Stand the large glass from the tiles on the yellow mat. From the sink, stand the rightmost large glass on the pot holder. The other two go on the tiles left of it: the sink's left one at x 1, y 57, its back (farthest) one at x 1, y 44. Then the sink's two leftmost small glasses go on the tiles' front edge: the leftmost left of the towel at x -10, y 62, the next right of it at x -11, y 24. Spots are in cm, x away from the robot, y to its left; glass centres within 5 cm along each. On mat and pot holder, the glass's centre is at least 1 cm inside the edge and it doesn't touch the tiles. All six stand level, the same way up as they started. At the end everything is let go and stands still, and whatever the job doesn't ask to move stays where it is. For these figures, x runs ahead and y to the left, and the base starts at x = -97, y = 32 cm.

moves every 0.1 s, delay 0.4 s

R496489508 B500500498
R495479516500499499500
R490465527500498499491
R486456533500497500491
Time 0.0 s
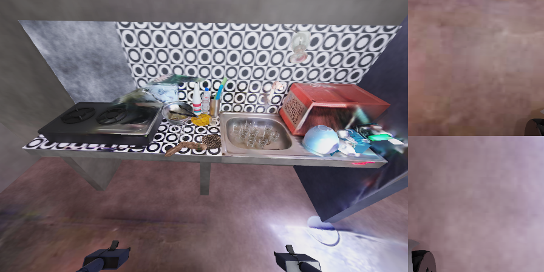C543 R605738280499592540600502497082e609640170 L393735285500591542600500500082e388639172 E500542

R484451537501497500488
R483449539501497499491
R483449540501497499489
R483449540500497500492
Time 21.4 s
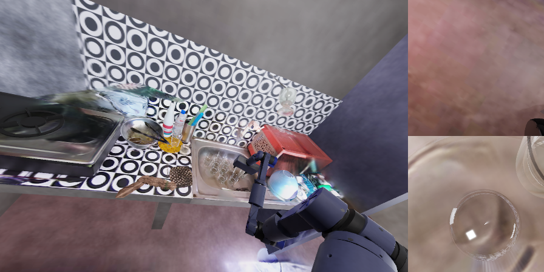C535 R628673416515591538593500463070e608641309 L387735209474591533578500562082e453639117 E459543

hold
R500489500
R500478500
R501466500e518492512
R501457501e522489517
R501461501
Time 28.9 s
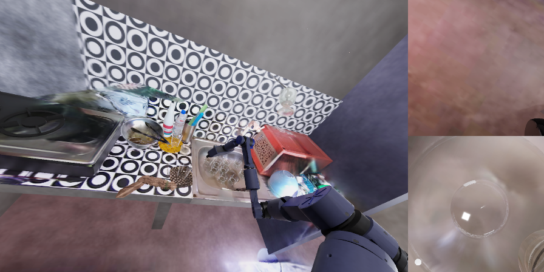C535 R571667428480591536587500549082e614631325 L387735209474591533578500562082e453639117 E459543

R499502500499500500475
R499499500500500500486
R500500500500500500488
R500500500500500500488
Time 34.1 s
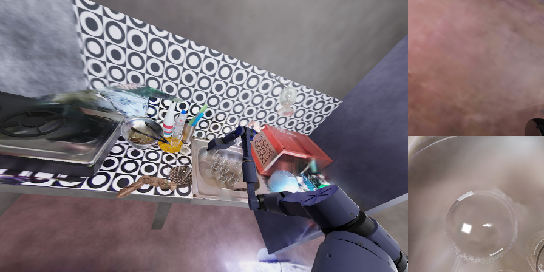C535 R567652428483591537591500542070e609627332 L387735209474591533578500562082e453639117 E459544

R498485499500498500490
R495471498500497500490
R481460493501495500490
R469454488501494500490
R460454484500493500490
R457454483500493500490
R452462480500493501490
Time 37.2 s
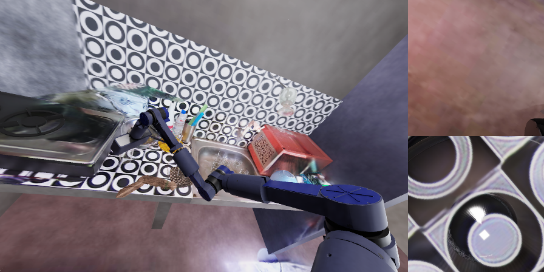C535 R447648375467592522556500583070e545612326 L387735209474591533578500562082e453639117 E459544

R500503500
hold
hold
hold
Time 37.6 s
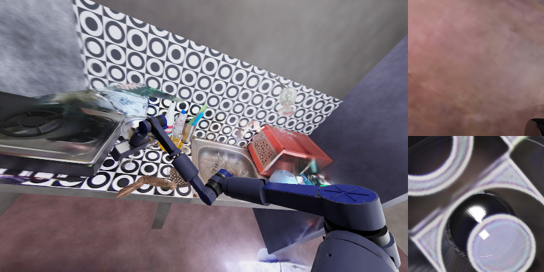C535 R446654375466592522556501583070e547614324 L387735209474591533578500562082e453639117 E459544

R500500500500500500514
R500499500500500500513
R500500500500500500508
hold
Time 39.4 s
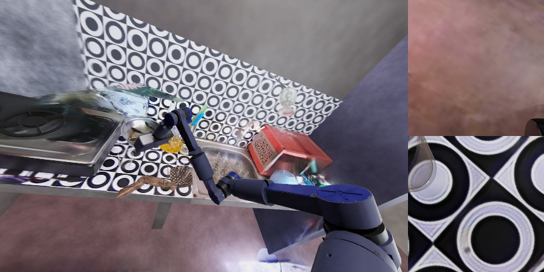C535 R477637382471591530572500569082e562620329 L387735209474591533578500562082e453639117 E459544

R561502525500516500500e526509499
R561502525500515500500
R561503525500515500500
R561503525500516500500
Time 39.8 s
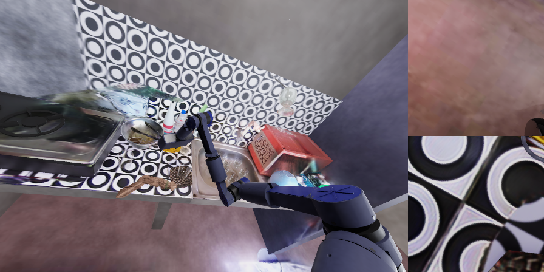C535 R502637393478591535586501551082e576625331 L387735209474591533578500562082e453639117 E459544

R561503525499515499500
R562504526499515499500
R561506525500516500500
R561509525500516500500
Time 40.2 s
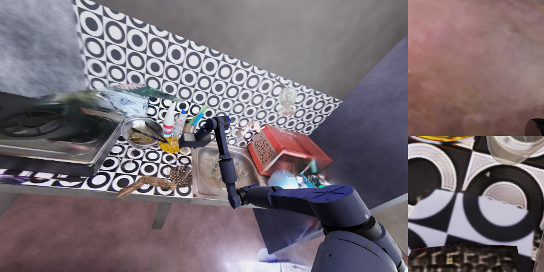C535 R527638405487591540595501530082e587627332 L387735209474591533578500562082e453639117 E459544

R560511525500515500500
R560512525500515500500
R560513524500516500500
R560513524500516500500
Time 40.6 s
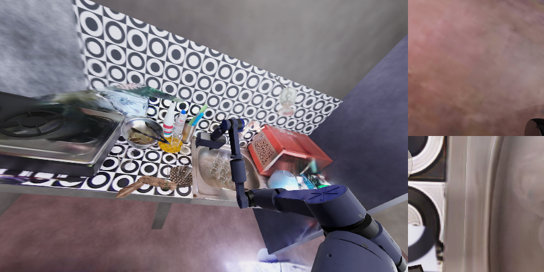C535 R553641416497591541600500508082e597628332 L387735209474591533578500562082e453639117 E459544

R555518525500515500500
R551522525500514500500
R537527522500509500500
R523531520500504500500
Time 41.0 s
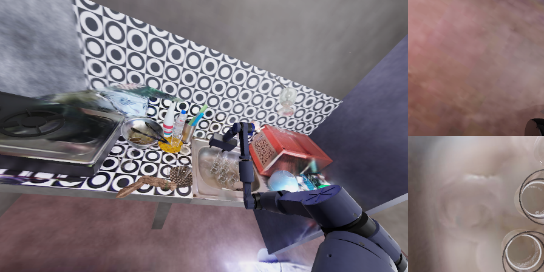C535 R577646426505591540599501485082e605628332 L387735209474591533578500562082e453639117 E459544

R512529514
R506524510
R502512505
R500503501
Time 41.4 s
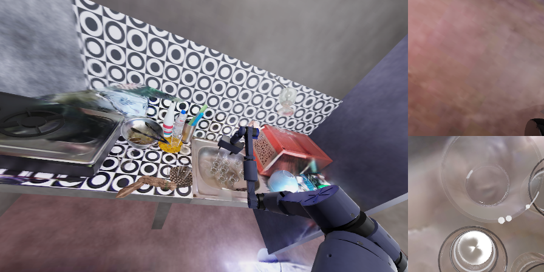C535 R594657437511591539595501470082e608628332 L387735209474591533578500562082e453639117 E459543

hold
hold
R500506503
R499513507
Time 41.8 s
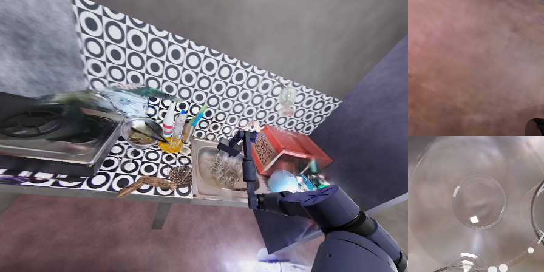C535 R596663439511591539595501470082e609628332 L387735209474591533578500562082e453639117 E459543

R500515508
R502515507
R502514506
R502513505
R501508503500499500475
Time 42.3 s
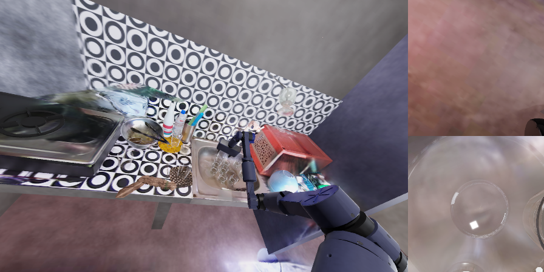C535 R596667442511591539595501470082e608628332 L387735209474591533578500562082e453639117 E459543

R500503501500500500475
R500500500500500500486
R500500500500500500488
R500500500500500500488
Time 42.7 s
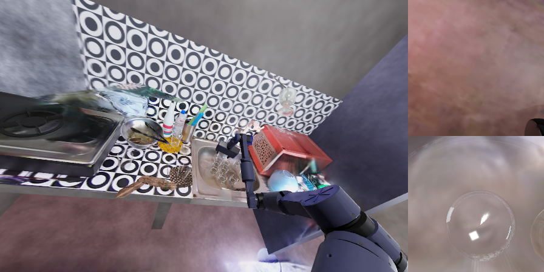C535 R597672444511591539596501471071e608627333 L387735209474591533578500562082e453639117 E459543

R500500500500500500488
R500489500
R500478500
R500465500
R500457500
R500461501
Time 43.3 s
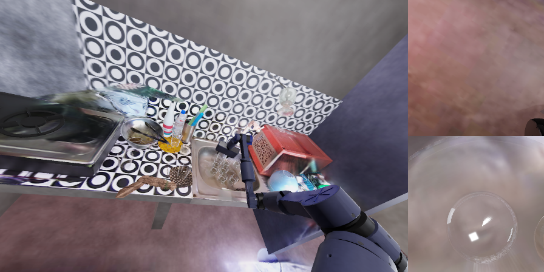C535 R596672443511591539596501471070e608627333 L387735209474591533578500562082e453639117 E459543

R501467501
R501482500
R500495500
hold
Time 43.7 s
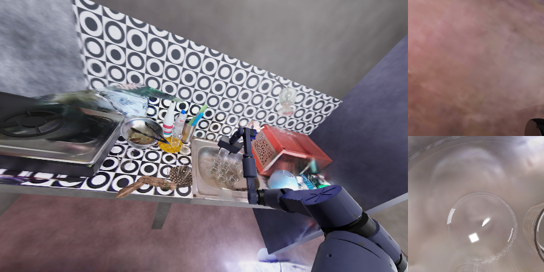C535 R596657443512591539596500471070e608624336 L387735209474591533578500562082e453639117 E459544

hold
R497486498500496500490
R493473497500492500490
R473475487500489500490
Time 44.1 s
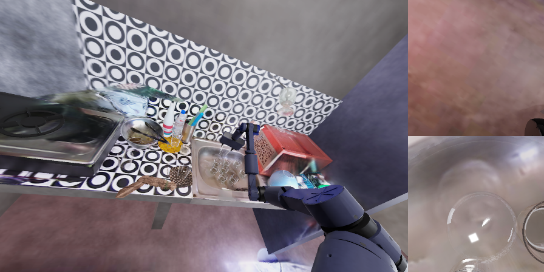C535 R596652444511591539596500471070e609622339 L387735209474591533578500562082e453639117 E459544

R455483477500487500490
R447488472500486500490
R445489471500486500490
R446481472500486500490
R448473474500486500490
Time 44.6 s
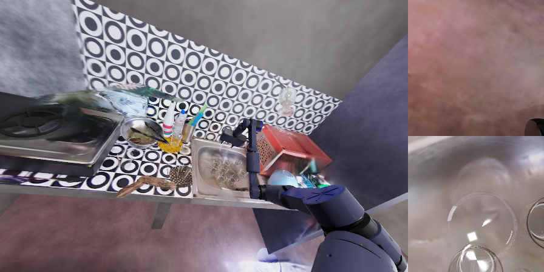C535 R587642438506591541599500485070e608621340 L387735209474591533578500562082e453639117 E459544

R451467476500486500490
R453463476500486500490
R451466475500486500490
R448472474500485500490
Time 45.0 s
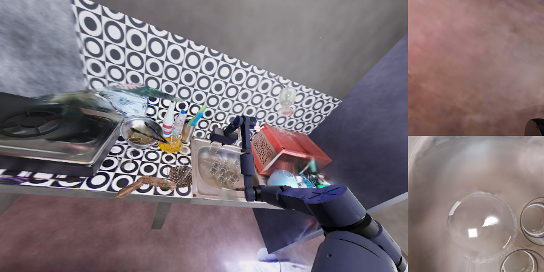C535 R563635426498591541600500507070e602622339 L387735209474591533578500562082e453639117 E459544

R446482472500485501490
R444490471500486501490
R443496470500486500490
R442499470500486500490
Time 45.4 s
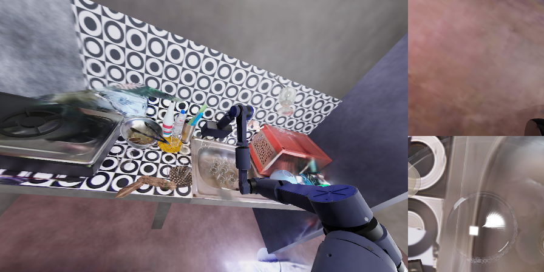C535 R543621415489592539596500527070e592618343 L387735209474591533578500562082e453639117 E459544

R442500470500486500490
R442499470500486500490e475495497
R443499470500486500490e475494497
R443499470501486501490
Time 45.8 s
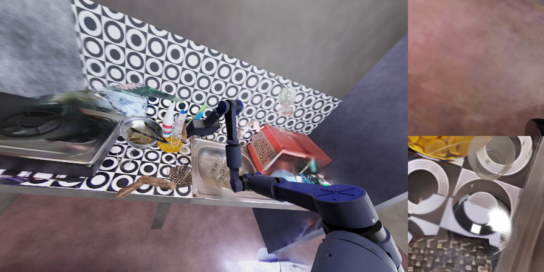C535 R519619402481592535588500547070e581616343 L387735209474591533578500562082e453639117 E459544

R445508471500485501490
R447517472500484500490
R465537481500491500490
R482554490
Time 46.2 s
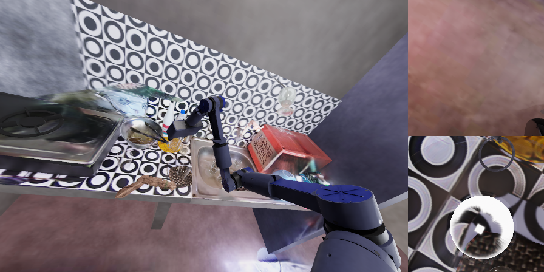C535 R496619389474591531577500564070e570615340 L387735209474591533578500562082e453639117 E459544

R494558496
R499553498
R500539499
R500527499
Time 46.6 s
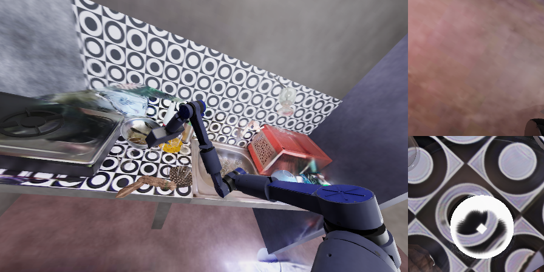C535 R479633381469591527566500575070e566618334 L387735209474591533578500562082e453639117 E459544

R500519500
R500515500
R500508500
R500503500
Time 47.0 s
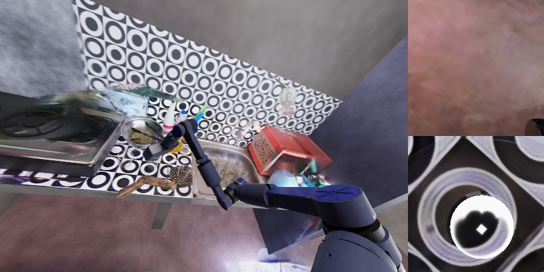C535 R479650380470592526567501574070e570625328 L387735209474591533578500562082e453639117 E459544

hold
hold
hold
R500500500500500500514
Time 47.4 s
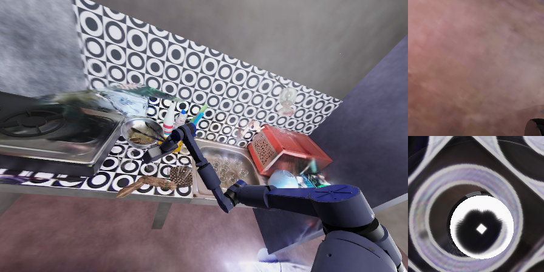C535 R479654380469591527567501574070e572627326 L387735209474591533578500562082e453639117 E459544

R500500500500500500513
R500500500500500500507
hold
hold
hold
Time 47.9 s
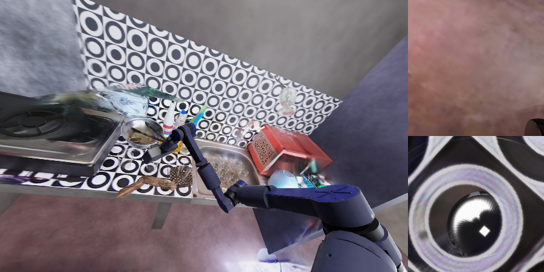C535 R479654380469591527567501574082e572627326 L387735209474591533578500562082e453639117 E459544

R504487496
R508475492
R517464491500502500500
R523458490500504500500
R542472502500511500500
R558488512500517500500
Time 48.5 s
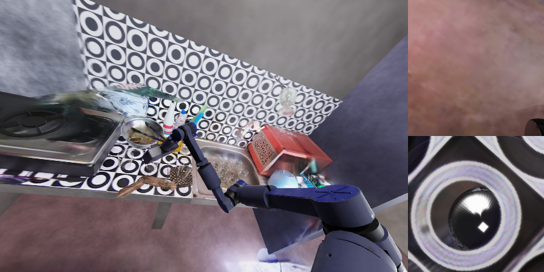C535 R481649378470591527566500575082e572626327 L387735209474591533578500562082e453639117 E459544

R566499516500520499495
R566502518500521499495
R567503518500521500495
R567503518500520500500
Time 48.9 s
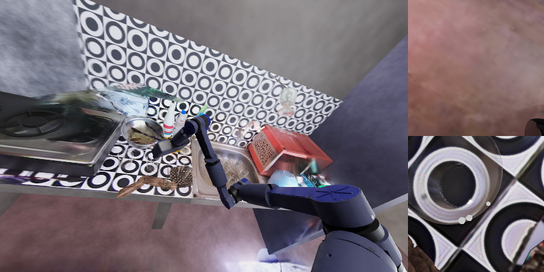C535 R497637379473591531577501564082e578626329 L387735209474591533578500562082e453639117 E459544

R566505518500521499500
R565506517500521499500
R565511517500521500495
R564517517500522500500
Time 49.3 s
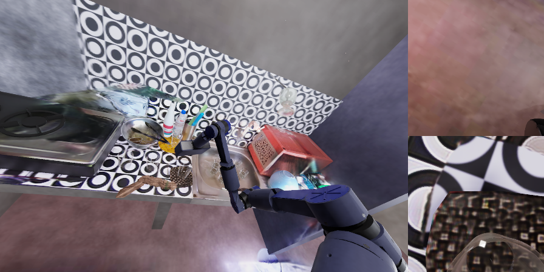C535 R525638387484591538593501537076e592630328 L387735209474591533578500562082e453639117 E459544

R562524516500521499500
R559529515500521499500
R554534515500521500500
R549537516500520500500
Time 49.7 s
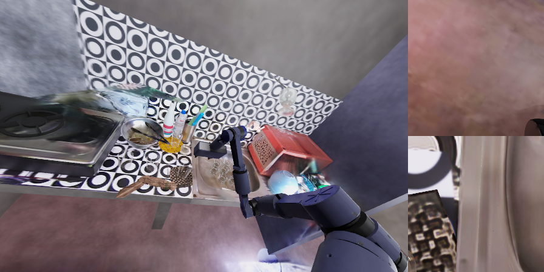C535 R552642395497592540600501506072e604633323 L387735209474591533578500562082e453639117 E459543

R535538516500512500500
R522538515500504500500
R512531512
R506525510
